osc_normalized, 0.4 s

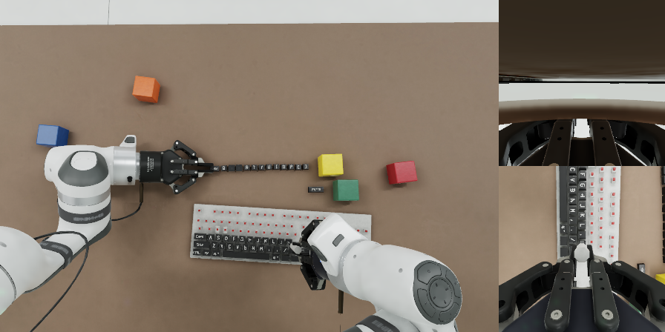R 362 -96 129, 3 35 -94, 100 -7 0, 15. L 546 111 20, 1 -94 -34, 100 1 0, 13. Camera 457 4 867, 11 0 -99, -1 -100 0

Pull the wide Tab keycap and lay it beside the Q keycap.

[0.004, 0.004, -0.028, 0.000, 0.000, 0.000, 1.00, -0.013, -0.006, 0.081, 0.013, 0.004, 0.002, 0.36]
